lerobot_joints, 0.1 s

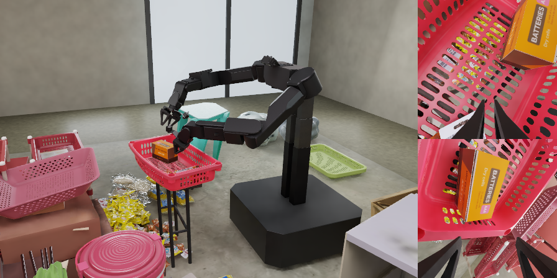R joints -75 39 77 -79 18 61 5, 589 -214 169, 50 18 -85, 64 58 50, 69. L joints 58 -13 -64 60 62 -6 -57, 586 -7 91, 28 -46 -84, -71 -69 14, 11. Camera 1013 1695 797, -31 -89 -34, -94 33 0
{"right_j1.pos": -75.0, "right_j2.pos": 38.5, "right_j3.pos": 76.9, "right_j4.pos": -78.6, "right_j5.pos": 18.3, "right_j6.pos": 60.7, "right_j7.pos": 4.5, "right_grip.pos": 69, "left_j1.pos": 57.9, "left_j2.pos": -12.6, "left_j3.pos": -64.0, "left_j4.pos": 59.7, "left_j5.pos": 62.3, "left_j6.pos": -6.3, "left_j7.pos": -56.8, "left_grip.pos": 11}

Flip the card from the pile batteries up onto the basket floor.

{"right_j1.pos": -75.0, "right_j2.pos": 38.5, "right_j3.pos": 76.9, "right_j4.pos": -78.6, "right_j5.pos": 18.3, "right_j6.pos": 60.7, "right_j7.pos": 4.5, "right_grip.pos": 70, "left_j1.pos": 58.3, "left_j2.pos": -14.9, "left_j3.pos": -61.2, "left_j4.pos": 59.8, "left_j5.pos": 63.5, "left_j6.pos": -3.3, "left_j7.pos": -61.2, "left_grip.pos": 12}
